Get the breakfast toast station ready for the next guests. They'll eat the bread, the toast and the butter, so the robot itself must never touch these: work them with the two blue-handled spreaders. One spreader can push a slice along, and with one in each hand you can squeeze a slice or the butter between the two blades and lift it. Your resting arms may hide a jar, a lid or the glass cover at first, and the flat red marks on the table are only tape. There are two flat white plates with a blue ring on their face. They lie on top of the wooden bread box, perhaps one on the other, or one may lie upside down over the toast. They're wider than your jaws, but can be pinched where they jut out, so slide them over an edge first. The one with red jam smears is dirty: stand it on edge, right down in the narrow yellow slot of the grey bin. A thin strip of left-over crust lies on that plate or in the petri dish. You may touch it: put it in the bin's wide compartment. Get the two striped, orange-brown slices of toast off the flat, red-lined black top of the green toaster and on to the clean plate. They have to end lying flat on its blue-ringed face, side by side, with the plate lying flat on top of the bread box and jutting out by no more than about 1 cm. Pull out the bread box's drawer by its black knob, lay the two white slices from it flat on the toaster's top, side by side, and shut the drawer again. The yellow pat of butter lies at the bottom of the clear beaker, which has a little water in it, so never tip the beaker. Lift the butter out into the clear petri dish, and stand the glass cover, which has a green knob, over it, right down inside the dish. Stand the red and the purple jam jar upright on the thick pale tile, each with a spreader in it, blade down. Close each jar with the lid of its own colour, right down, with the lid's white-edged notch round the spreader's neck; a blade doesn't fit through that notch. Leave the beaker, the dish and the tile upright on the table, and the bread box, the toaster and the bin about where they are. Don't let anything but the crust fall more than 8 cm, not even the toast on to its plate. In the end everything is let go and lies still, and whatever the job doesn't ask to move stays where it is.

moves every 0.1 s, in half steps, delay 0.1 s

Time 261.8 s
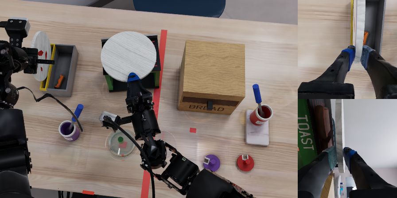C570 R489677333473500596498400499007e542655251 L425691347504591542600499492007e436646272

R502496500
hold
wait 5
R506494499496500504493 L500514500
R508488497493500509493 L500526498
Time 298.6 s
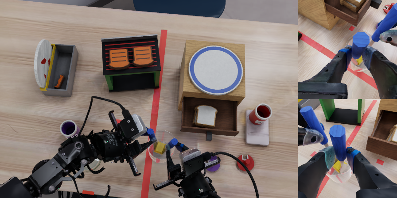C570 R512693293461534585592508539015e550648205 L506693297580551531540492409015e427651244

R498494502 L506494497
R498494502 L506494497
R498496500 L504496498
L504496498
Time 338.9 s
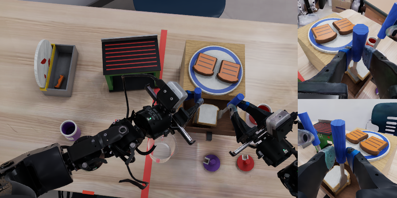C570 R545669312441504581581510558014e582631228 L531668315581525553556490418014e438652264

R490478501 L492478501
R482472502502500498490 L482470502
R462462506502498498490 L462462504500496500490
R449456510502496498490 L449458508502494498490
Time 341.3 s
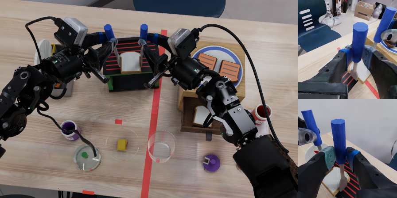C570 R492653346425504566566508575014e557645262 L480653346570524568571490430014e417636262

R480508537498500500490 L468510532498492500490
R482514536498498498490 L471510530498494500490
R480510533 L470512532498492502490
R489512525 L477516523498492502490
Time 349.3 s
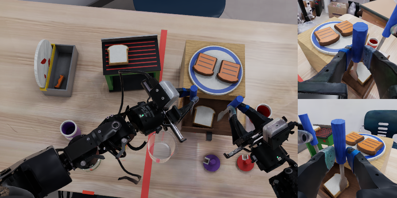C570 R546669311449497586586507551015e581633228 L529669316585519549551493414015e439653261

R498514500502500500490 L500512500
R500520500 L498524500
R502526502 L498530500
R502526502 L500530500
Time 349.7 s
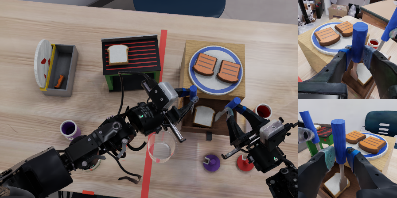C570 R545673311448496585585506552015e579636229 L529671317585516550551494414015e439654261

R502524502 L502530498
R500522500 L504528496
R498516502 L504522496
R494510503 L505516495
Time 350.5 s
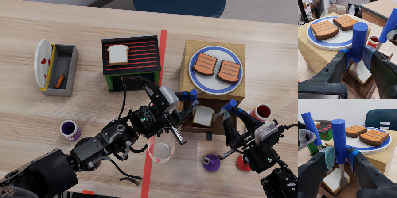C570 R544677312449495586585507552015e576640230 L530676317585515550551492414015e441655260

R496502500501500506490 L502504498
R496502498 L504502496
R496500498 L505498495
R496498498 L505496495
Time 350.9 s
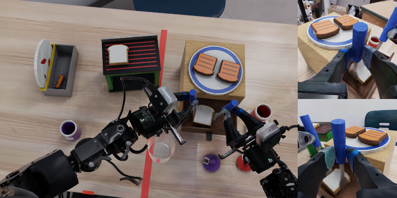C570 R545677312449493586586509551015e576640230 L530676317585514550551492415015e442655260

R496490498 L504488498
R496482498 L504480496
R498476498 L504474496
R498476498 L506472497
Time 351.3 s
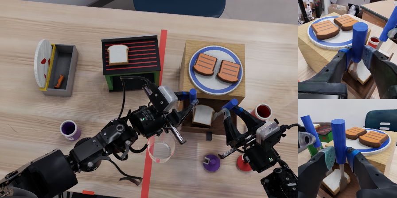C570 R544675312449494586585509551015e577639230 L529674317585515550552491415015e441655260

R498482498 L504478498
R498488500 L504482498
R498492500 L504488496
R498494500 L505492495
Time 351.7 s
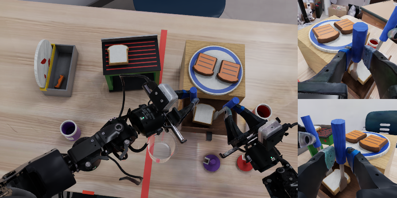C570 R544673312449494586585509552015e578637229 L529672317585515550552491415015e440655260

R498496498 L505494495
R498496498 L505494495
R498496500 L505494495
R498496500 L505494495
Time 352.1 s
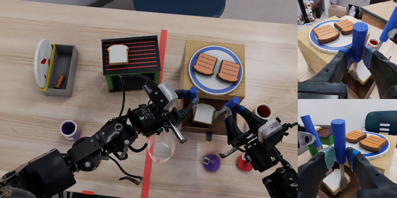C570 R544673312449494586585509551015e578637229 L529672317585515550552491415015e440655260

R498496500 L504496496
L504496496
L504498498
hold
hold
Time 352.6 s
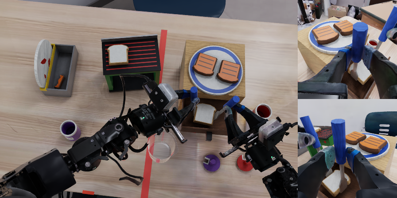C570 R544672312449493586585509551014e578637229 L530672316586514550551490415015e440655260

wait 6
R498498498 L500498500
R498496498 L500496500
R498492500 L500490500
R500488500 L500484500
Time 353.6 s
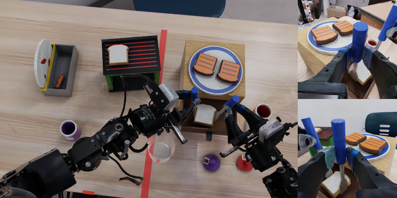C570 R544671312449493586585510552014e579636229 L530671316586515549551490414014e440654260

R494476503500498500490 L492470501500496498490
R489466505500496498490 L484462504500492496490
R475448509500488496490 L470448504499488494490
R463438512500482496490 L458444503498482496490
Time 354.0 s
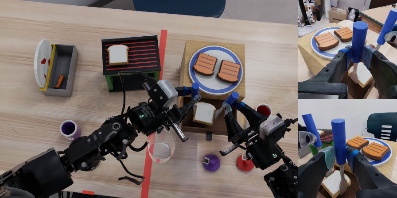C570 R542667312447495584584509554014e580634229 L529665316585513552553489416014e438654260

R452436518500482498490 L447442508498480498490
R446438522502482498490 L443446513500480496490
R443450527502482500490 L440458519500482498490
R441458531502484500490 L437470526500484500490
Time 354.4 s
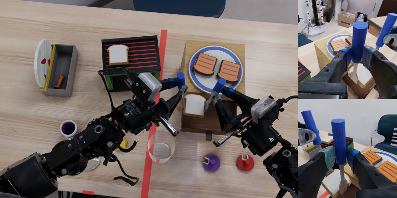C570 R533656316436498577577508564014e582631231 L519654318578511561562486423014e432652257

R440472539502488502490 L436480534502486502490
R439480545504490504490 L436490540500486502490
R446494551502492504490 L443496545500490502490e483490494
R450502554500492504490 L447502548502492504490
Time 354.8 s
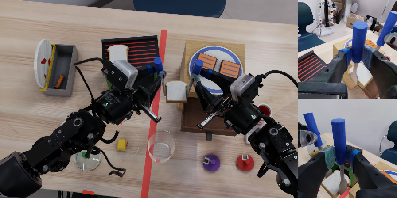C570 R521651324430496572571506570014e578637239 L508650325573510568569487429014e427649256

R454506558500494504490 L448510554500492504490
R459508559500496504490 L451512560498492504490
R466508566 L455508566500494504490
R468510568498498502490 L458506569501494506490
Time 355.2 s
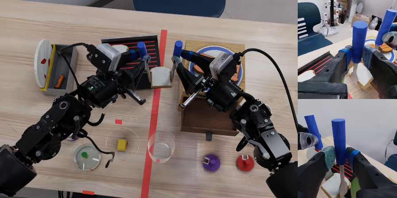C570 R512652335427494568568507573014e570642250 L499652335570511570571488431014e426647258

R472510570496498502490 L460506573500494504490
R478510569 L466504568500494504490
R487506546 L474502549500494502490
R493508539498500502490 L479502541
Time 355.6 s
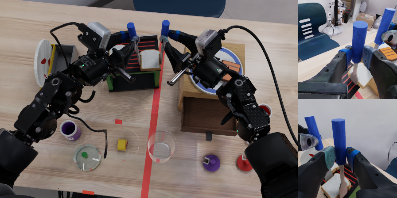C570 R506653347426493567566508574014e560643262 L494653347569512571572489432014e428646264

R493508539 L479504541498496502490
R490508537 L478502539498494502490
R495512525 L483510526498494502490
R498520514e486486522 L486518516
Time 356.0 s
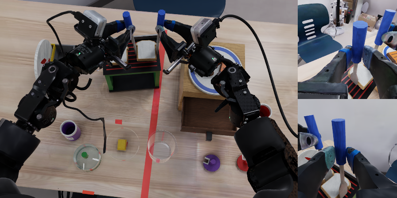C570 R504654354425492566566509575014e555641269 L491653353568513572573489433014e430645267

R497522508e492488515 L487522510
R497518506 L487516508
R498512504 L487510508
R500510504 L489510505
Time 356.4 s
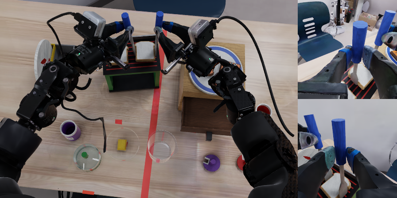C570 R503657354425493566566509575014e553640271 L491656354568513572573489433014e430646268

R498510504 L489512505
R498510502 L489512505
R498506502 L489510505
R500504502500500496490 L490508503499496506490
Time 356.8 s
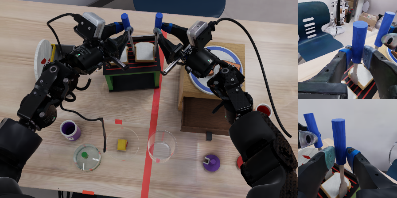C570 R503659354426492567566509575014e552640271 L490657354568513572573489433014e431646268

R498504502499500492490 L492506503499496510490
R500502504499502490490e515486504 L490506503499496512490
R507500505499504492490e517486506 L490502503501498510490
R511502505501502494490 L487500506501498506490
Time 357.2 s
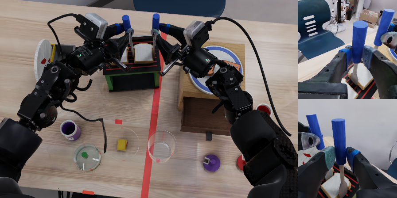C570 R501659354424496565565507576014e553639271 L491658354568516572573492433014e430646268

R517502506 L483500506
R517502508 L485500506
R513502509 L487500506
R513504509 L487502506500496504490
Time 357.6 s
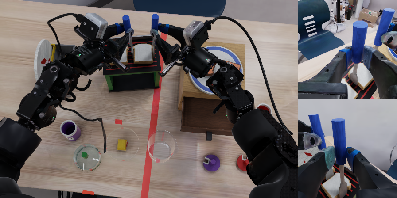C570 R501658353424495564564507576014e554638272 L491658354568516571573492432014e430645268

R513504509 L487502506500496504490
R513502509 L487502506500496504490
R511502507 L489502505
R509502505 L492502503
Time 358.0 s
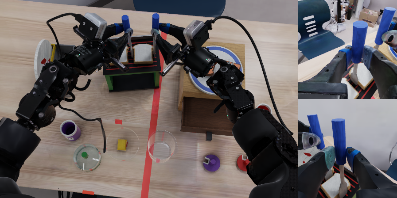C570 R502658354424495565565507576014e554638272 L490658354568516572573492432014e430645268

R506502503 L494502503
R504502504 L496500502
hold
hold
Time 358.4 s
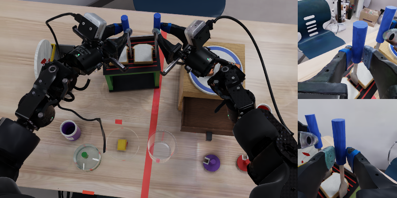C570 R502659354425496566565506575014e554638272 L490658354568517572573493432014e430645268

hold
hold
R500482500 L498482502
R502464502 L498464502
R511454495500502500490 L491452495502498500490
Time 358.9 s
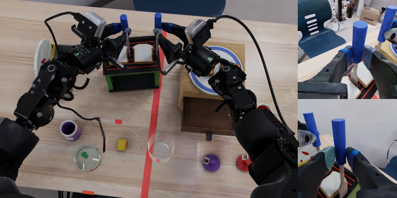C570 R503657354425497566566507575015e557638271 L489656354567518572574493433014e428644267

R519456490498506500490 L486454486
R537474473494510501490 L472474465498500500490
R547494458490512499490 L459494446496502502490
R555504451488512497490 L453506439496502504490
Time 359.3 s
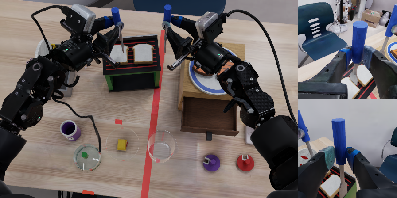C570 R511651351431501572572509569015e565636265 L483649349566518573575494434014e423641264

R534498466494506499490 L469504457
R532498464494506499490 L471510459498502500490
R543500457492510499490 L464516452496504500490
R556502449490514497490 L453524443494502503490
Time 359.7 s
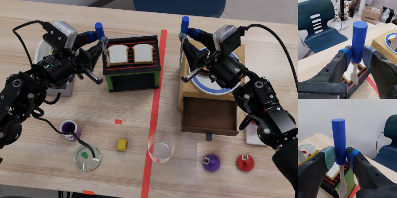C570 R519651345435505576576511564015e573635257 L476650342566520573575494434014e416637256

R534500464494508499490 L471514459
R530500464496506498490 L473524459496504502490
R544504461494510497490 L466528454
R559506455493514495490 L455540447494502503490
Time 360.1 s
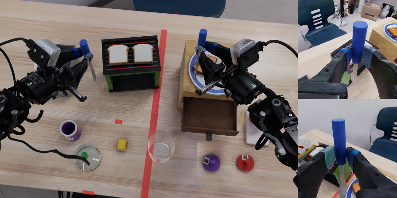C570 R528652337441511580581512557015e580631248 L468654334566522572574495433015e410630249

R536500468496508498490 L473530461494502501490
R535506470498508498490 L473532463e491480479
R549512468500512496490 L467536458498502500490e493480477
R562520462497514494490 L456554451493500505490
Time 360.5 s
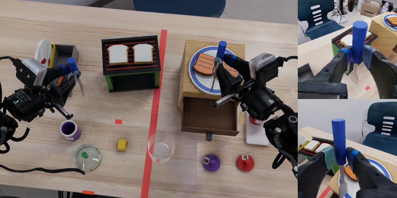C570 R538653331448514584586512550015e585626240 L462659326567523571574495433015e406623244

R539512473498510496490 L468540466494500503490
R540516479500510496490 L470540467
R550520480504514498490 L466546464496500500490
R564530478504518496490 L459560457492500503490
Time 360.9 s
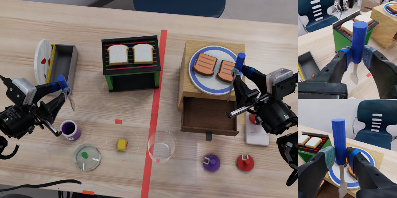C570 R549655325457514589590509542015e587620235 L454667318566525571574496432015e405620241

R546526482500512496490 L470544467494500503490
R547530488502512496490 L481538478
R558534493506518497490e495518489 L490534485
R567546490505520495490e491526489 L490540485
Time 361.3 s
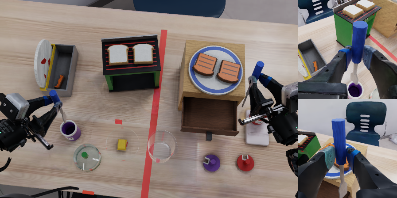C570 R558660323466513593594506533015e587620233 L450674314566527570573496432015e406621240

R541528493504514498490 L493526491
R542528499506514497490 L495512495
R543528503508514499490
R544536501506514497490
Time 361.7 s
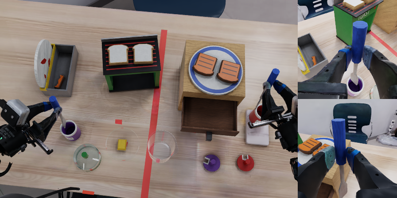C570 R568665323477509597597502523015e586624232 L449678313566528570574496433015e407624239

R536528500506510497490 L502504498
R526524499504508500490
R518516498502506500490
R508516499
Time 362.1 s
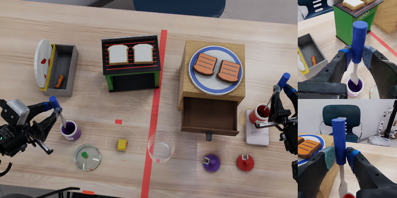C570 R575670324485506599599500515015e583629233 L449678313566528570574495433015e407624239

R506516499502502502490
R504518500
R504516500
R504514502502502500490
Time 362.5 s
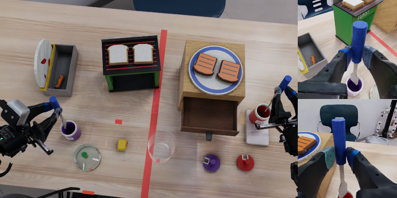C570 R577674323487505599599500513015e582631234 L449678313566528570574495433015e407625239

R504514502
R502512500
R502506500
hold
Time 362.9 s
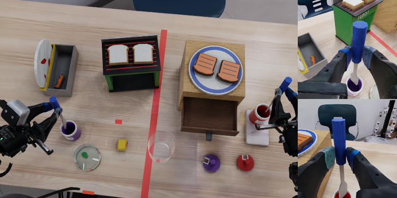C570 R578676324488505599599499512015e581633235 L449678313566528570574495433015e407625238

R496500498
R494500499
R494500499
R496502498
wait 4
R496514500 L502510500500486504490
R492528503496500500490 L504520500503470508490
R495542507488500499490 L510532499495480507490
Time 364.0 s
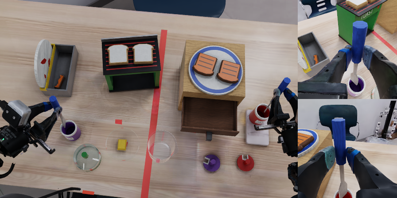C570 R576678324487505599599500513015e580635236 L448681313558529576580499440015e407626238

R501542512486500498490 L512538503487492506490
R503540512484500498490 L505536511487498506490
R503538512484502498490 L503536512487498506490
R505530511486502498490 L501534510487498508490
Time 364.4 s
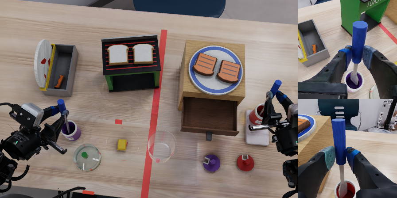C570 R576686326487515598599501513015e578637238 L450689314553539575583496444015e409630237

R503526510486500498490 L503528510489500507490
R503524510488500497490 L503526510489500505490
R503524510488500497490 L503526510489500505490
R501526510486500498490 L503526510489500505490
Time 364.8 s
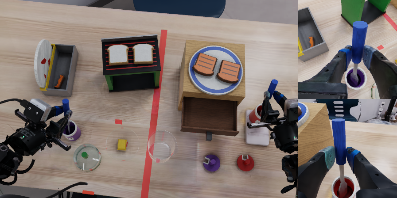C570 R576692327487525596599501513015e577638241 L451694316551548571583495444015e411634239

R503526510486502498490 L503526510487500506490
R503514508492502499514 L501516506492500503514
R502506504 L500504504
R502502502500500500519 L500502500500500500520
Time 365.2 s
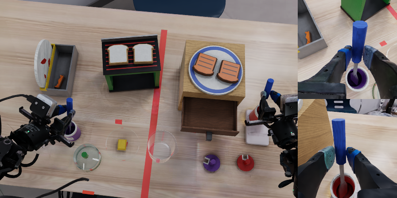C570 R576695329488530595599501513021e576639242 L451698317550553568583494444021e412636240

R502502500500500500509 L500500500500500500510
R502500500500500500505 L500498500500500500505
hold
R505486477 L488482483
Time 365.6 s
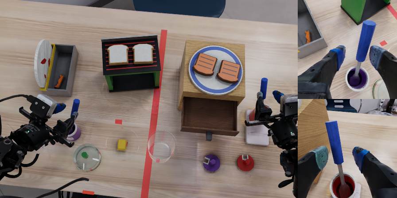C570 R576695328488530594599501513035e576639242 L451698317550553568583494444035e412635240

R509472453 L478464466
R508478435494500499500 L471464461498502504500
R498488434490500497500 L475472463498506504500
R486512435479498496500 L480500470497514506511
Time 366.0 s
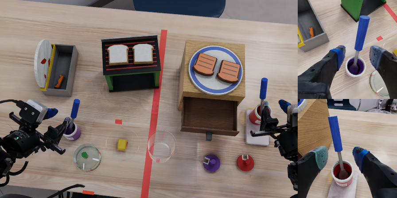C570 R578691318488534593599500512035e581632235 L447692310551554567582494443035e408627239

R480530436473496497500 L483524478493522511511
R482532446475498497500e507484477 L484528488493518511507
R483536442473498495500e505486477 L482532488493518513511
R483536442471498495500 L484536486493522513510
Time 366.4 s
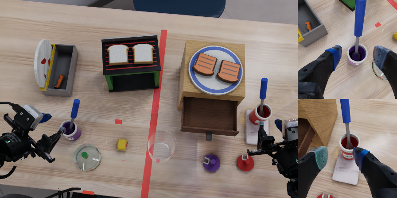C570 R574698306488550586599500514035e584627230 L444697306556560557573498431050e407625240

R488532445475498495500 L482534488493518513506
R486532445475498497495 L483532490493518513510
R485538437471498495495 L484534488493522513509
R485534443473498495500 L485532490493518511505
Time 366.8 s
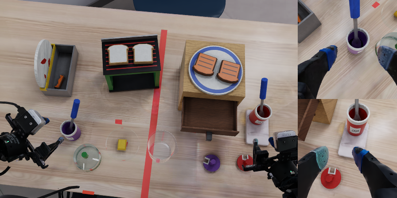C570 R571705295489566575599500515031e585625228 L441704303558568544561500421063e408628242

R488530451477498497500 L492524499496508504500
R491526457479498496500 L501516506498504502500
R493522459481500496500 L505514505
R492518467486500498500 L504510504e500500516
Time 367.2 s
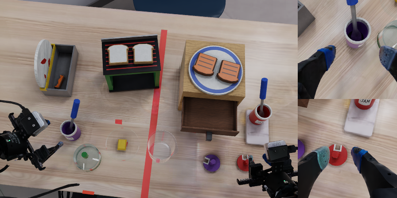C570 R569710286489576565599499517031e586623227 L441708303558570541557500418063e410631244

R495516472488500497500 L502510502500502502500e498496516
R498512480492500497500 L498506500
R497512488494500499500 L495500505
R495514493 L496500502
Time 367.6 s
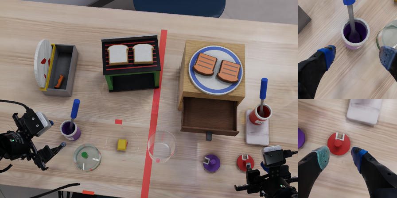C570 R569712283490579560599499517031e586623227 L442709302559571539556499417063e410632246

R496516496496500498500 L496500502
R498518496494500499500 L496500502
R500516500
R500510500 Le497492510
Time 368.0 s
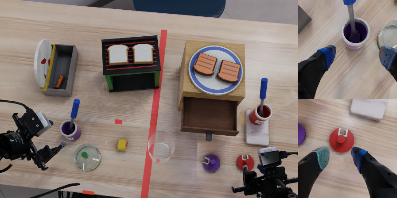C570 R568715282490581558599499517031e585625227 L442709303559571539556500417063e410631246

R500504498 Le497492510
hold
hold
hold
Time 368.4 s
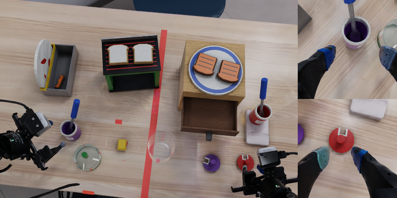C570 R567716282490581557599500517031e584627227 L442710303558571539556500417063e410632247

R501512508498510500500 L509510507
R498522516498522500500 L518520512
R496524521500524500500 L524526515
R498520520502522500500 L522528516
R504516516502514500500 L518522514
